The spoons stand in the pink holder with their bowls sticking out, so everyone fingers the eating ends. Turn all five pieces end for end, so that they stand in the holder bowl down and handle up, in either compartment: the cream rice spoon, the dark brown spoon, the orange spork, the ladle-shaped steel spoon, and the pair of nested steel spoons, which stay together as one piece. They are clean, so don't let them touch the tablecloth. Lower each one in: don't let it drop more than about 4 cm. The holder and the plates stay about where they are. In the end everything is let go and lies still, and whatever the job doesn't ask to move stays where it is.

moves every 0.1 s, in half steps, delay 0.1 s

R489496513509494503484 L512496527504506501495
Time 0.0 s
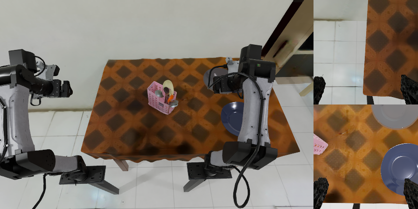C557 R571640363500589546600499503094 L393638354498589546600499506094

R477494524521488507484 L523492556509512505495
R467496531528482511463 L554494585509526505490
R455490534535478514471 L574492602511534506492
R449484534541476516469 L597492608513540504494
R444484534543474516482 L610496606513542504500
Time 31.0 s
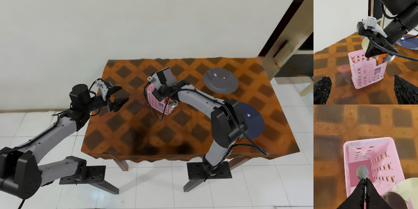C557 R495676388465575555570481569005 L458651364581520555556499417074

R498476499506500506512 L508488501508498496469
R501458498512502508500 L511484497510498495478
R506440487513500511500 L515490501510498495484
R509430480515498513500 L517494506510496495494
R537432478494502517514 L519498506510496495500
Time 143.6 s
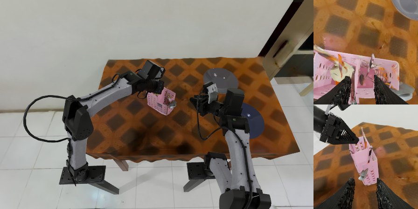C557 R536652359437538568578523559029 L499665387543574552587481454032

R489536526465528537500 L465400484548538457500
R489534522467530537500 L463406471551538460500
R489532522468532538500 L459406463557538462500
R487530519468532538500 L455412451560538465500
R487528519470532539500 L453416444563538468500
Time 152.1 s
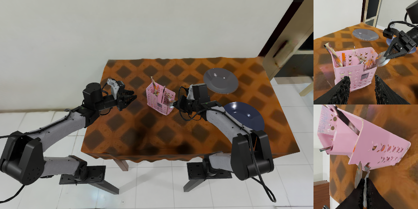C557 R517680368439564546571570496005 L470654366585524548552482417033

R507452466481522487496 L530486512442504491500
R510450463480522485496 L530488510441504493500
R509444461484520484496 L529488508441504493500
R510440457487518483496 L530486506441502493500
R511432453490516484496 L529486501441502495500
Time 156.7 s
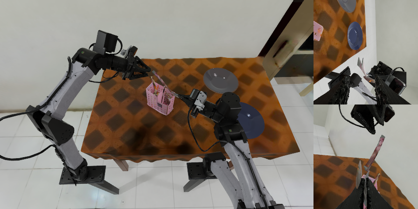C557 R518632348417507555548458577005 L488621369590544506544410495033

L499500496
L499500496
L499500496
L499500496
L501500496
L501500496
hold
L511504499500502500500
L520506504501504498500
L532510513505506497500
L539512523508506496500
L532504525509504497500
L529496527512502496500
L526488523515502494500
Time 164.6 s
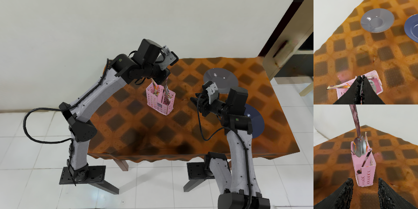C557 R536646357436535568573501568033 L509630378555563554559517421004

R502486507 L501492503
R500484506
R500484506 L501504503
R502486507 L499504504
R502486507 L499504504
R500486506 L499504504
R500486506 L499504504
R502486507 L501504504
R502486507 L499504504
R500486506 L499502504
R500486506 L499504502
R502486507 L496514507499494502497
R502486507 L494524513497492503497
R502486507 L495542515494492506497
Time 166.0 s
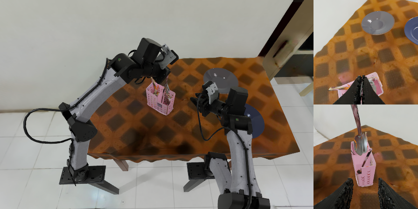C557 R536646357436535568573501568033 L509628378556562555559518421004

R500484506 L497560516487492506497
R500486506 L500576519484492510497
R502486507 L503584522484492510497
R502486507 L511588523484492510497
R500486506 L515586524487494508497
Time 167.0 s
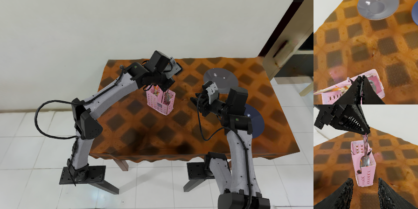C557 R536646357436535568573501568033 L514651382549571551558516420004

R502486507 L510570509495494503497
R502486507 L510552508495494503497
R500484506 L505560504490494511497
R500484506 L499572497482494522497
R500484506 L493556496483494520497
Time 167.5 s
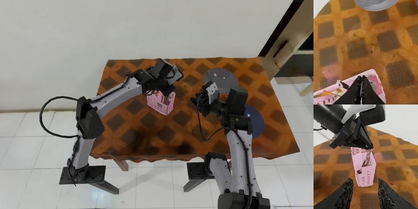C557 R536646357436535568573501568033 L516663384547574549558516420004

R502486507 L490546492484494518497
R502486507 L486540491486494516497
R500484506 L491538495487494515497
R501484504 L491544495487494515497
R501484504 L489546494487494515497
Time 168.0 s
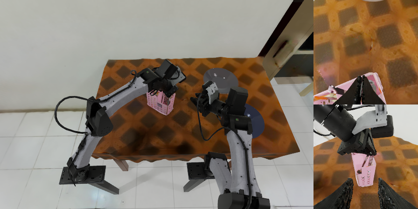C557 R536646357436535568573502568033 L518668385542578546557516419004

R501484504506498502500 L488542492487494515497
R500484506 L490534492490494511497
R500484506 L492530493491494510497
R501482504506498502500 L490528492491496508497
R501482504506498502500 L492526493492498506497
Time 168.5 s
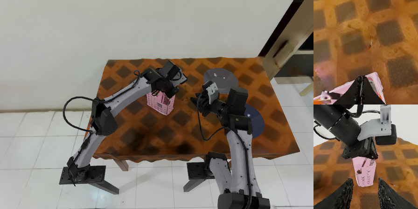C557 R537646357436535568573502568033 L519671386540581544556516419004

R501482504506498502500 L490524492492496506497
R499482504506498502500 L490524492492496506497
R499482504506498502500 L490524492491496508497
R499484504506498502500 L490524492492496506497
R499484504506498502500 L490522491492496506497
R499484504506498500500 L489522490491498508497
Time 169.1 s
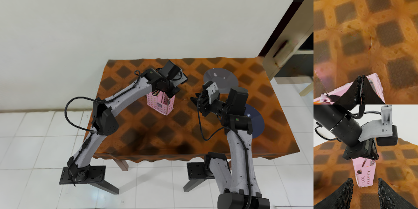C557 R537646357436535568573502568033 L520672386540581544556516419004

R501484504506498500500 L489524490491498508497
R501484504506498500500 L489522490491496508497
R499484504506498500500 L487524489491496508497
R499484504506498500500 L487524489491496508497
R499484504506498500500 L487524489491496508497
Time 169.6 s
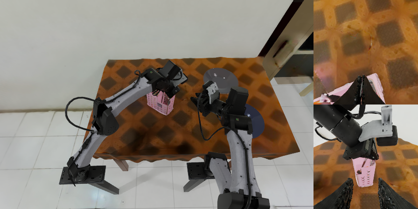C557 R537646357436535568573502568033 L520672386540581544556516419004

R499486504506498500500 L487524489492498506497
R499484504506498500500 L487524489492496506497
R499486504506498500500 L487524489491496508516
R499486504506498500500 L487522489492496506516
R499486504506498500500 L489520490492498506512
R499484504506498500500 L489520490492496506500
R499484504506498500500 L489520490492496506500
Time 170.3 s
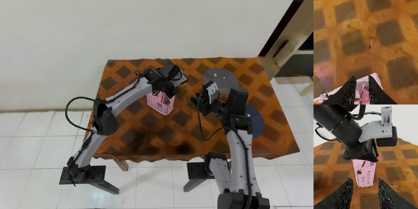C557 R537646357436535568573502568033 L520672386539581544556516419018

R499486504506498500500 L487520489492496506500
R499488504 L477508482492496506500
R499488504 L465496472489494507500
R499488504 L461466466493494502500
R499488504 L461424464499496496500
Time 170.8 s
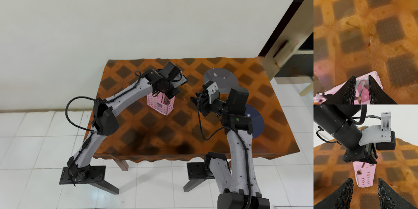C557 R537645357436534568573502568033 L519674385538582542556516419018

R499488504 L442368470504502476531
R499488504 L427336480506506462531
R499490504 L400338477505508460523
R499492502 L385348485505508460508
R500494500 L373382470505508466500
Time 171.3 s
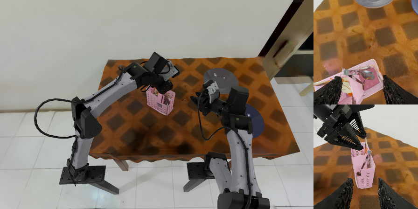C557 R537644358435533569573501569033 L507652382549575545557511419054

L375410452504512470500
L384436438502514473500
L391444434502516473500
L411464439503514478500
L427482442502512482500
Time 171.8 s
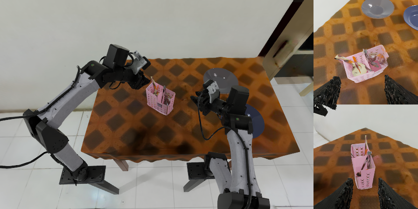C557 R536644358435533569573500569033 L481637375561564546558503419056

L450496454501512485500
L464504463499510489500
L478506476497506495500
L487506481496502501500
L491502482
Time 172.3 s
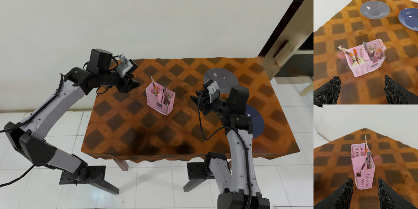C557 R537644358435533569573500569033 L473637371565561545557501418056

L491502482
L490502484
L490502484
L489502484
L490502484
L490502484
L490502484
L489502484
L490502484
L490502484
L490502484
L490502484
L490502484
L490502484
L490502484
L492502485
L495506490
L497510495
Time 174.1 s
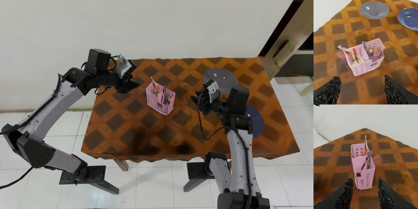C557 R537644358435533569573500569033 L472635369565561545556501417056

L499514497
L500514500
L500514500
L500512500
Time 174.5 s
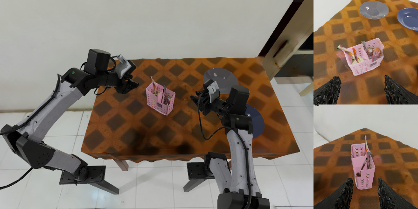C557 R537644358435533569573500569033 L472635369565561545556501417056

done
